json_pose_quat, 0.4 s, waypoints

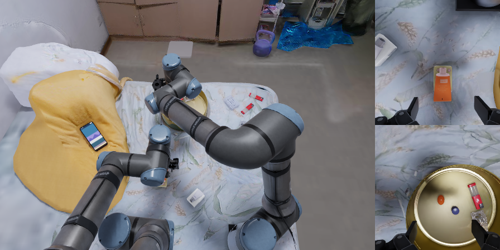R 615 73 163, 11 -2 -99, 99 9 11, 87. L 266 121 123, -1 8 -100, 1 100 8, 88. Camera -101 -11 1077, 54 2 -84, 4 -100 0
{"right": {"position": [0.615, 0.073, 0.163], "rotation": [0.050, 0.674, 0.737, 0.029], "gripper": 0.087}, "left": {"position": [0.266, 0.121, 0.123], "rotation": [0.007, -0.004, -0.999, -0.040], "gripper": 0.088}}

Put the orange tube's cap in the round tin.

{"right": {"position": [0.616, 0.073, 0.166], "rotation": [0.050, 0.674, 0.736, 0.031], "gripper": 0.088}, "left": {"position": [0.267, 0.121, 0.124]}}
